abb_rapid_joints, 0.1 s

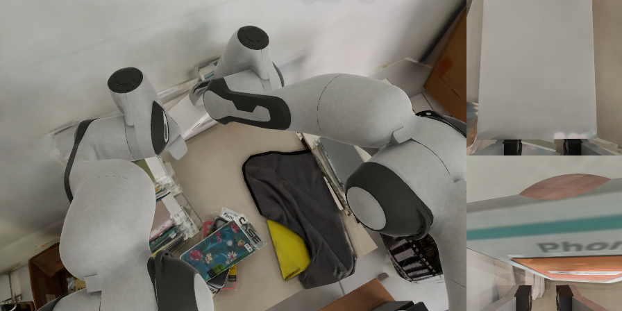R joints 2 51 9 -81 8 145 43, 758 -109 97, 20 22 -95, 9 -97 -21, 19. L joints -3 48 -12 -83 7 132 99, 707 88 100, 1 -6 -100, -94 -35 2, 33. Camera 250 89 962, 35 -17 -92, -43 -90 0
T_ROB_R: MoveAbsJ [2.4,51.3,8.7,-81.0,7.7,145.2,42.5], vmax, fine, tool0;
T_ROB_R: g_MoveTo 19.2;
T_ROB_L: MoveAbsJ [-2.8,48.1,-11.7,-83.2,7.2,131.6,98.7], vmax, fine, tool0;
T_ROB_L: g_MoveTo 33.4;

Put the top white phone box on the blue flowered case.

T_ROB_R: MoveAbsJ [4.4,51.1,8.8,-81.8,8.2,146.4,45.2], vmax, fine, tool0;
T_ROB_R: g_MoveTo 21.5;
T_ROB_L: MoveAbsJ [-4.6,50.7,-12.2,-79.2,6.9,131.4,97.4], vmax, fine, tool0;
T_ROB_L: g_MoveTo 33.2;
